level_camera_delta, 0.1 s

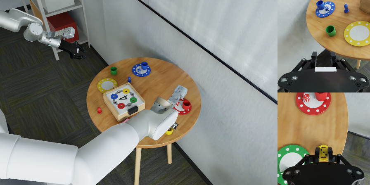R 155 841 556, 30 87 39, 79 0 -61, 15. L -271 770 932, 74 64 21, -3 34 -94, 26. Camera 911, 2 75 66, 100 -2 0

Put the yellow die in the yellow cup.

R501502500500500500493 L500500500500500500501
